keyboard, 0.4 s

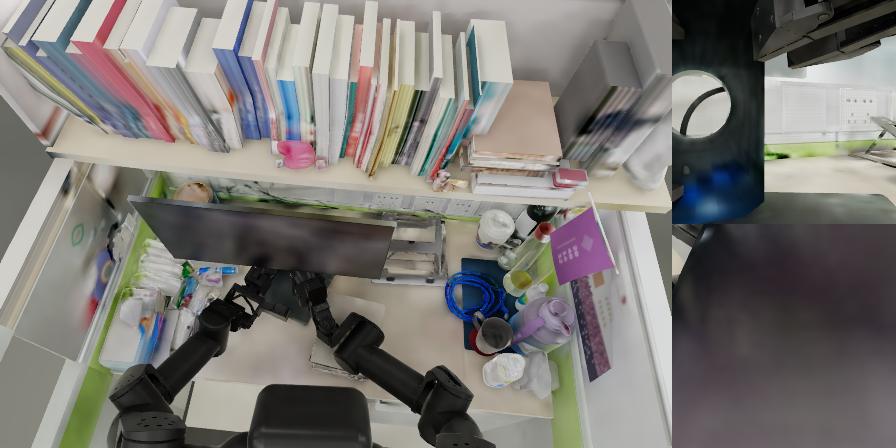R -79 1136 511, -40 12 91, 92 0 40, 22. L -146 1180 560, 47 0 88, 0 100 0, 94. Camera 1264, 2 87 49, 100 -2 0

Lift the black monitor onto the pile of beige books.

R> r2 x1 L> d1 r2 i1 l1
